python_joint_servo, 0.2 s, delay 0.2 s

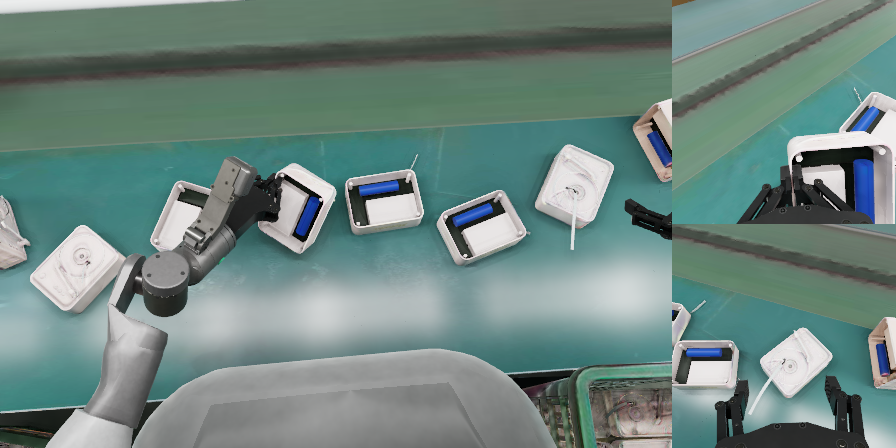R joints -27 28 46 -110 5 37 63, 362 -437 226, 75 29 -60, 37 -93 1, 72. L joints 7 23 18 -100 -13 20 -18, 464 92 110, 73 -55 -41, -60 -80 0, 2. Camera 116 15 921, 31 -2 -95, -6 -100 0
right.servo_j([-0.477, 0.484, 0.802, -1.926, 0.095, 0.644, 1.091])
right.gripper.move(0.072)
left.servo_j([0.113, 0.403, 0.321, -1.748, -0.222, 0.342, -0.308])
left.gripper.move(0.002)

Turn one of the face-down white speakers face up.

left.servo_j([0.209, 0.320, 0.296, -1.694, -0.199, 0.093, -0.197])
left.gripper.move(0.000)
